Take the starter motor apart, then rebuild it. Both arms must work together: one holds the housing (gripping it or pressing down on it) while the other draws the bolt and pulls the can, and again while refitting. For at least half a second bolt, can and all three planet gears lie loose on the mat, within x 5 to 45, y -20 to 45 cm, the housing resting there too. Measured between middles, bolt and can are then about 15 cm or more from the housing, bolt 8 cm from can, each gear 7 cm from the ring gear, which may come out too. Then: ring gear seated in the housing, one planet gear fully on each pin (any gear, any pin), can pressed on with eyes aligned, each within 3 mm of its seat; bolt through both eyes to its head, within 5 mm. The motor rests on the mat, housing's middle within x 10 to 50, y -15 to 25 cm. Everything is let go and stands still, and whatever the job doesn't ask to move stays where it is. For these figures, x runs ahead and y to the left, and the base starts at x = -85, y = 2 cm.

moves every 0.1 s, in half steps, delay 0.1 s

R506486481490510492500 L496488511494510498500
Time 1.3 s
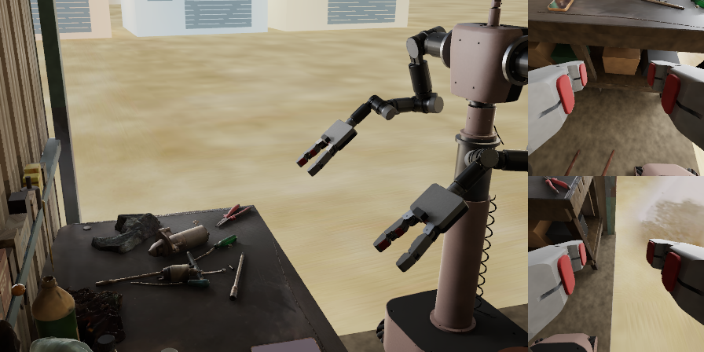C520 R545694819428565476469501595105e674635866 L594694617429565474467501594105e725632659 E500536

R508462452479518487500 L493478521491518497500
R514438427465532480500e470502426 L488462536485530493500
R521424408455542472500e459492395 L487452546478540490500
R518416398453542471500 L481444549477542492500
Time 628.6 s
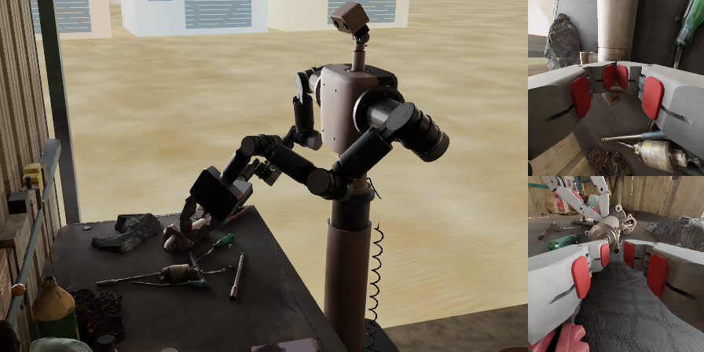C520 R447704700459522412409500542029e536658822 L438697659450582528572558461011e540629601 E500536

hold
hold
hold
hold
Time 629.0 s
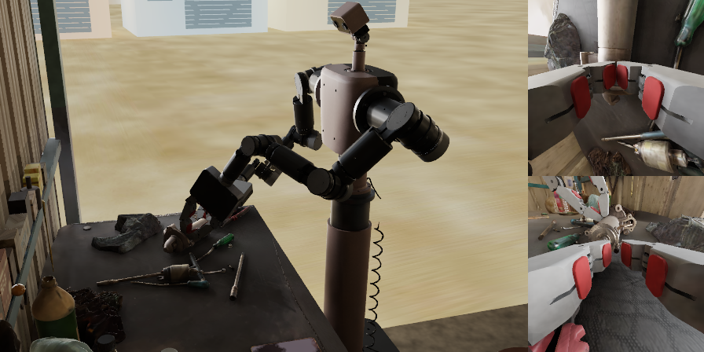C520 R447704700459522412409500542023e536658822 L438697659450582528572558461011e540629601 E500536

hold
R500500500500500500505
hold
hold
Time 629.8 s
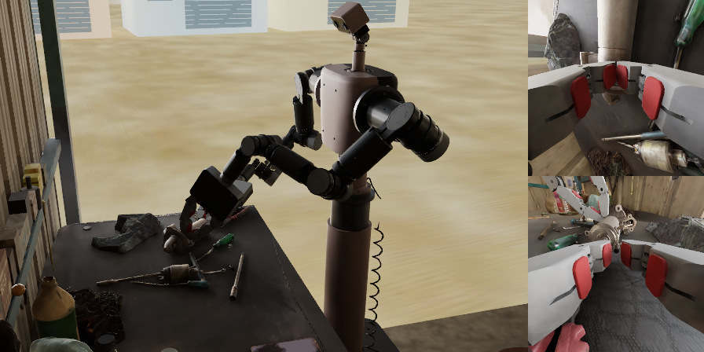C520 R447704700459522412409500542022e536658822 L438697659450582528572558461011e540629601 E500536

R499498502500500500505
hold
hold
hold
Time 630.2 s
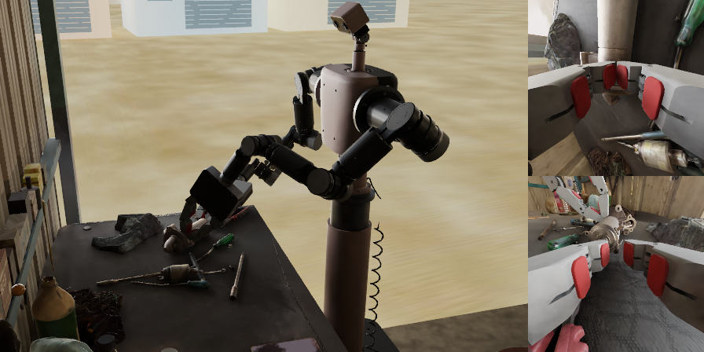C520 R447704700459522412409499542029e536658822 L438697659450582528572558461011e540629601 E500536

hold
hold
hold
hold
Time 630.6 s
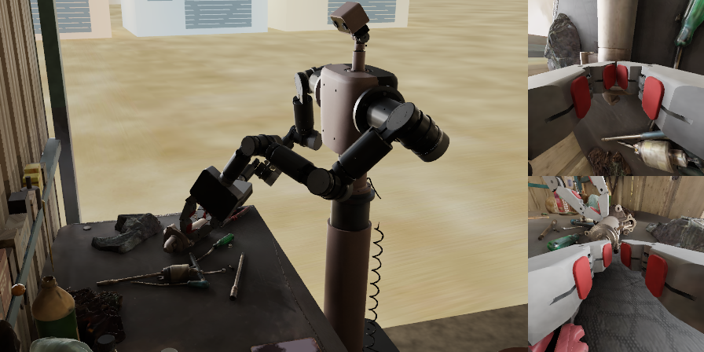C520 R447704700459522412409499542022e536658822 L438697659450582528572558461011e540629601 E500536

R499500502500500500505
hold
hold
hold
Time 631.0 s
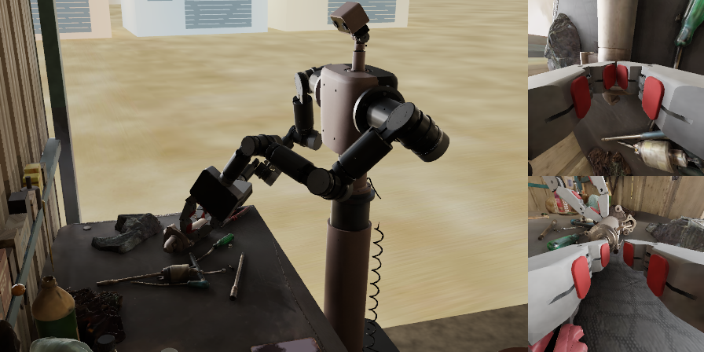C520 R447704700459522412409499542029e536658822 L438697659450582528572558461011e540629601 E500536

hold
hold
hold
hold
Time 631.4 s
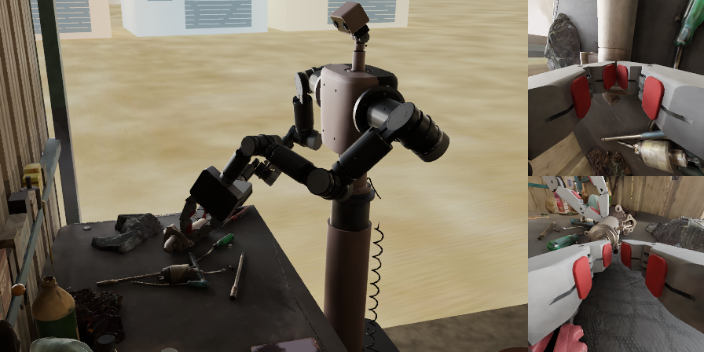C520 R447704700459522412409499542022e536658822 L438697659450582528572558461011e540629601 E500536

R499500502500500500505
hold
hold
hold
